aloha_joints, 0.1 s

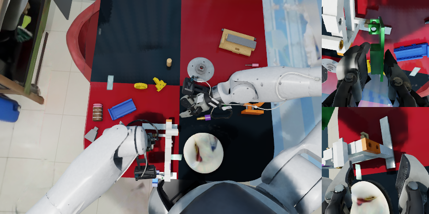R joints 70 -19 -101 -120 15 -22 5, 336 -210 178, 35 74 -58, 55 -66 -51, 59. L joints -20 -71 14 -103 149 -42 61, 328 -11 221, -4 -13 -99, 56 82 -13, 17. Camera 253 -33 994, 17 -14 -97, -64 -77 0
[-0.351, -1.240, 0.246, -1.793, 2.593, -0.726, 1.064, 0.14, 1.225, -0.331, -1.758, -2.102, 0.269, -0.382, 0.095, 0.49]

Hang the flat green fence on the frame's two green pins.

[-0.352, -1.283, 0.284, -1.834, 2.601, -0.747, 1.088, 0.00, 1.305, -0.345, -1.934, -2.087, 0.095, -0.427, -0.022, 0.50]
